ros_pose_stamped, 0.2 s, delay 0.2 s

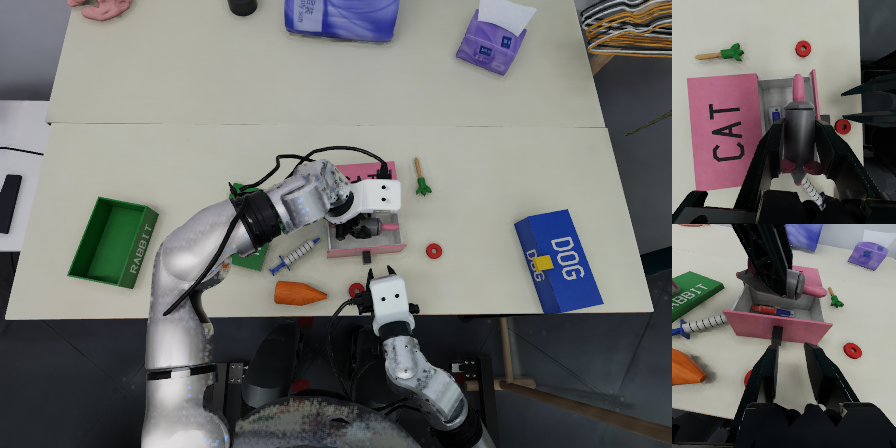R 254 -45 60, 82 25 -52, 35 -93 10, 27. L 326 -6 87, -2 -52 -85, -98 -16 13, 30. Camera 146 34 691, 27 2 -96, 19 -98 3
right_pose: {position: {x: 0.2539, y: -0.0450, z: 0.0600}, orientation: {x: -0.852, y: -0.179, z: -0.490, w: 0.042}}
right_gripper: {position: 0.0270}
left_pose: {position: {x: 0.3258, y: -0.0056, z: 0.0874}, orientation: {x: 0.746, y: -0.609, z: 0.161, w: 0.216}}
left_gripper: {position: 0.0300}

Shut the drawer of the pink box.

right_pose: {position: {x: 0.2439, y: -0.0281, z: 0.0509}, orientation: {x: -0.865, y: -0.124, z: -0.480, w: 0.078}}
right_gripper: {position: 0.0277}
left_pose: {position: {x: 0.3251, y: -0.0085, z: 0.0898}, orientation: {x: 0.744, y: -0.611, z: 0.163, w: 0.215}}
left_gripper: {position: 0.0000}
